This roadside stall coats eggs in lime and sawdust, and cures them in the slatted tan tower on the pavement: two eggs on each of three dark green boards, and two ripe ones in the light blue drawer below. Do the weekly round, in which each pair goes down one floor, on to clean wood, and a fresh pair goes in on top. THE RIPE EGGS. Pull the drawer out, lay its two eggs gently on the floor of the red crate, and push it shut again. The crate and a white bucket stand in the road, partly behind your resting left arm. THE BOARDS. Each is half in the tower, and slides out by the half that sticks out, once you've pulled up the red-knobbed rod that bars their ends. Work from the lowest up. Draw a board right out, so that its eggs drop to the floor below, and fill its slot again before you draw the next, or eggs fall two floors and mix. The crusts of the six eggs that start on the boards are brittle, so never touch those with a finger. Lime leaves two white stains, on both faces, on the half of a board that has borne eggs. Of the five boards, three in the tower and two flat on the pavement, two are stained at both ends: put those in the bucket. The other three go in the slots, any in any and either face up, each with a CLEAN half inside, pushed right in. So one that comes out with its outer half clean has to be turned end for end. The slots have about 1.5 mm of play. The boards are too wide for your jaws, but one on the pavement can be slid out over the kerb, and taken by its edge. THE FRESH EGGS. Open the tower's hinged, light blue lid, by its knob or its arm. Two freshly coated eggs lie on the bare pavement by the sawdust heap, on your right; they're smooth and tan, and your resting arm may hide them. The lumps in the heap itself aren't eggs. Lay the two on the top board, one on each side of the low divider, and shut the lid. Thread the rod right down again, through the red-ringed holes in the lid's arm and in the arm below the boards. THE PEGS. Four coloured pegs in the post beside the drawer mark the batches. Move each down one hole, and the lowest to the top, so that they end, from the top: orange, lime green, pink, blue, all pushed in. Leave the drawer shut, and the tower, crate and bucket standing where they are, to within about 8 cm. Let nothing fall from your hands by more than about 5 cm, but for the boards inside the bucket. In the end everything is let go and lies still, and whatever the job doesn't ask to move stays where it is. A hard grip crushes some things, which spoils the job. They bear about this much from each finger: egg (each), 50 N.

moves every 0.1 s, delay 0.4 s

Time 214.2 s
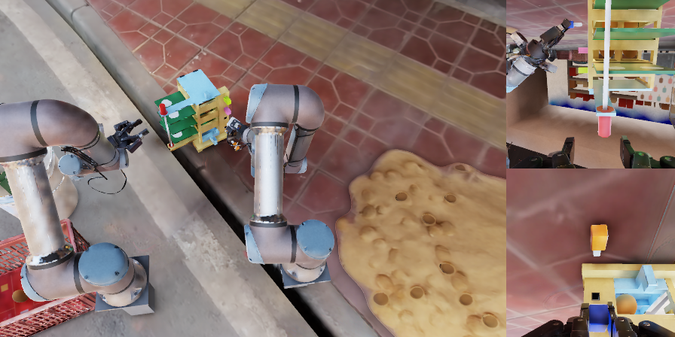C559 R497829503459565564416501446021 L412780468580476555444500583052

R495511506
R496507503
R497505501
R498503500
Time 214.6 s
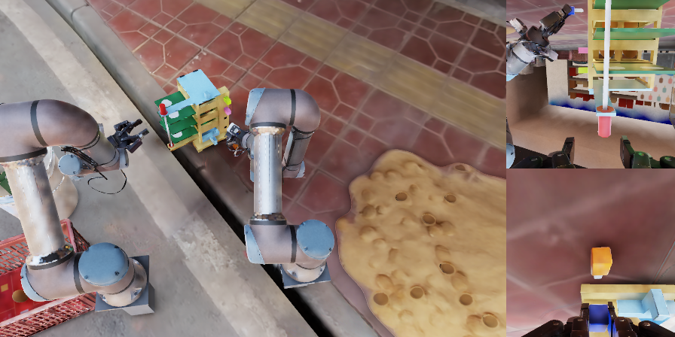C559 R496839504459564564416501446021 L412780468580476555444500583052

R499503499
R499502499
hold
hold
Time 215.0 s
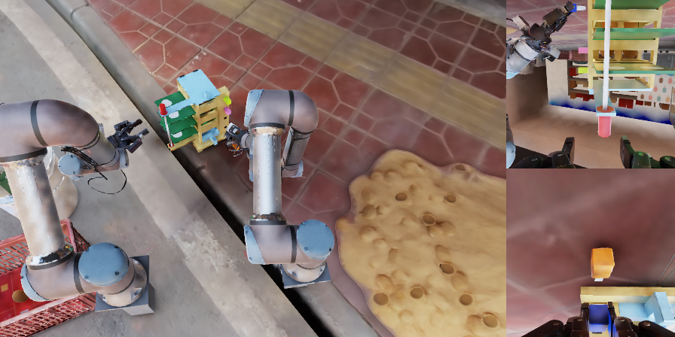C559 R495840505459564564416501446021 L412780468580476555444500583052

hold
hold
hold
R500498502499499500490
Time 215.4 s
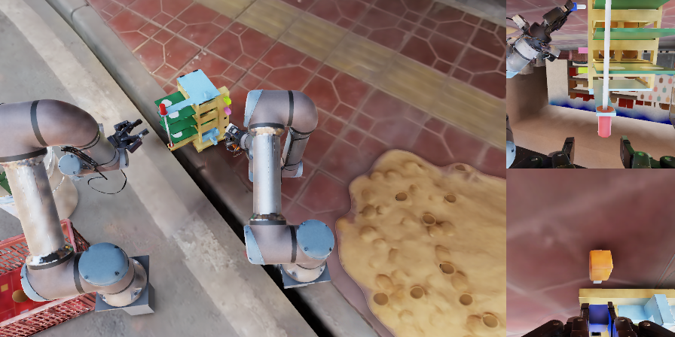C559 R495841505459565564416500446021 L412780468580476555444500583052

R499498503
R498498505
R497497507
R495497509
R494498510
R492498512
R492498514
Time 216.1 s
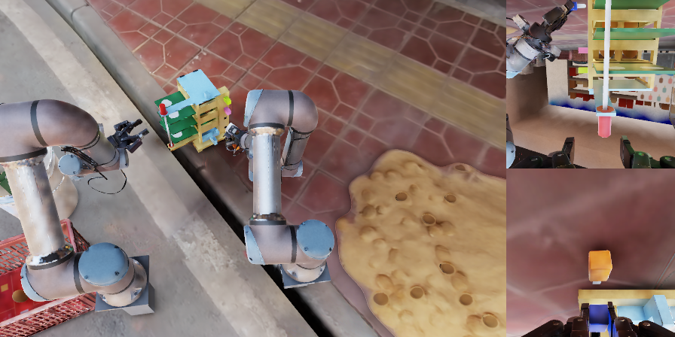C559 R495841505458565563416500445021 L412780468580476555444500583052

R491499515
R490499515
R491500513
R492500512
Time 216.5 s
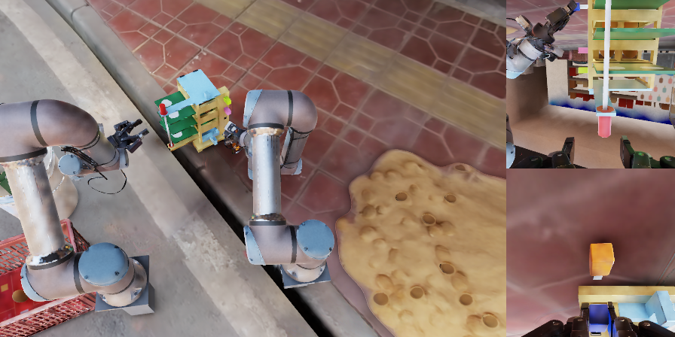C559 R493841507458565563417500445021 L412780468580476555444500583052

R494500509
R496500506
R498500503
R499500502
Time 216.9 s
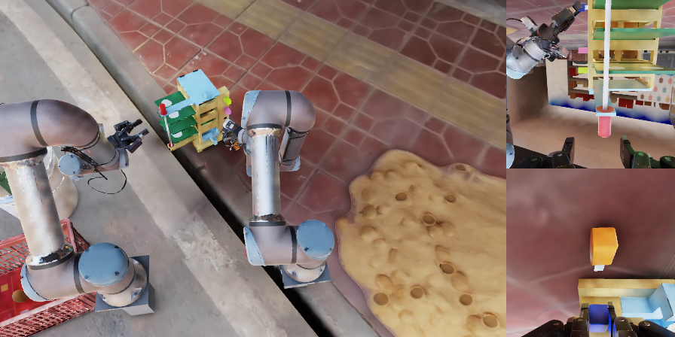C559 R491841511458565563417500445021 L412780468580476555444500583052

hold
hold
hold
hold
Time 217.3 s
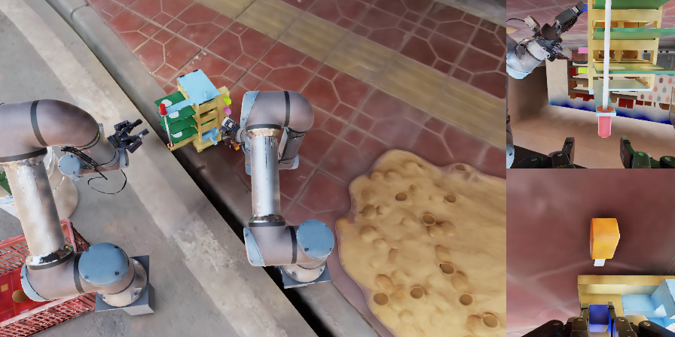C559 R490841512458565563417500445021 L412780468580476555444500583052

R500500500500500500514
R500500500500500500514
R505500492500500500514
R510500485500500500514
R516497476500500500512
R521493469
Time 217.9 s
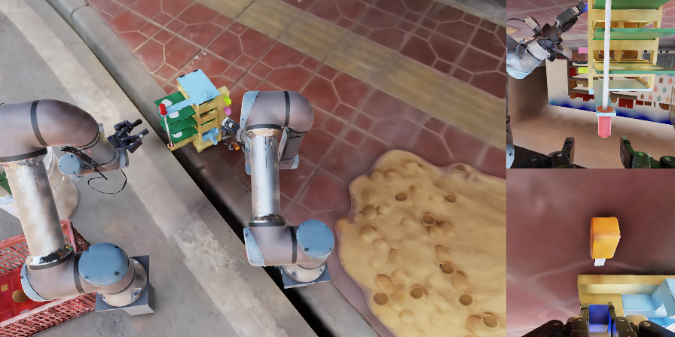C559 R490841513458565563417500445021 L412780468580476555444500583052

R518477474
R514463480
R508444488
R504429494
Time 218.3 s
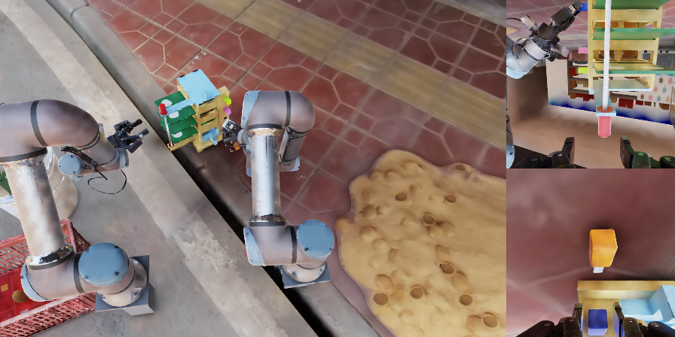C559 R492841509458566563417500445035 L412780468580476555444500583052

R501422498
R499418501501500500500
R495429507
R491440513
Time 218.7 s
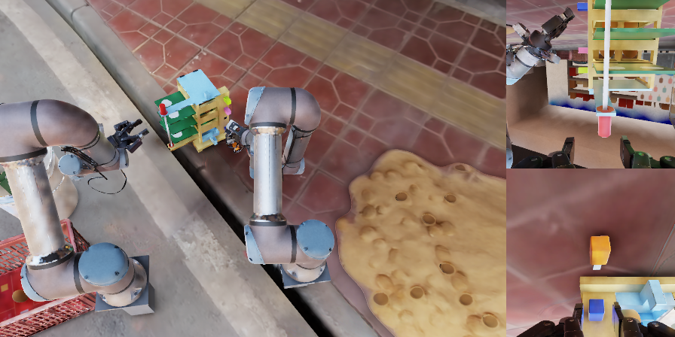C559 R495834504458566563417500445034 L412780468580476555444500583052

R487459517
R486473520
R486484521
R487491520
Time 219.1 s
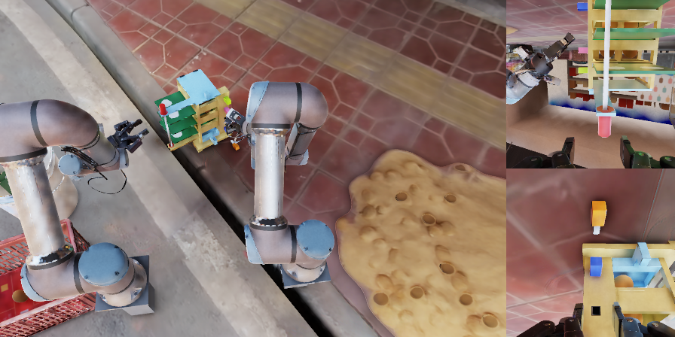C559 R495815505458565563417500445034 L412780468580476555444500583052

R490494515
R494497510
R497499505
R499500502
